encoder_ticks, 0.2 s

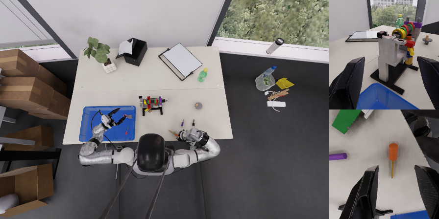R joints -29 -74 8 -48 -77 -92 15, 147 -153 57, 13 24 -96, -87 50 1, 41. L joints -99 113 -140 -12 -97 -52 -50, 256 215 197, 68 -73 -5, -73 -68 0, 59. Camera 19 -43 1053, 30 0 -95, 3 -100 1
1723,1201,2134,1501,1167,1002,2214,41,923,3335,453,1913,939,1461,1483,59

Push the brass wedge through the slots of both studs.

1714,1261,2223,1525,1101,1004,2249,41,924,3335,454,1913,939,1461,1483,60
